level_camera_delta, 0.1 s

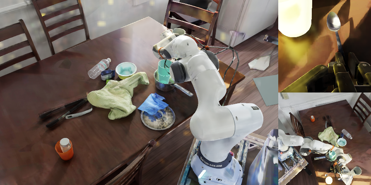R 361 1045 1141, 58 67 -46, -64 2 -77, 16. Camera 1060, 1 72 69, 100 -1 0

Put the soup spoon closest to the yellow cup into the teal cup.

R496486508502500504493
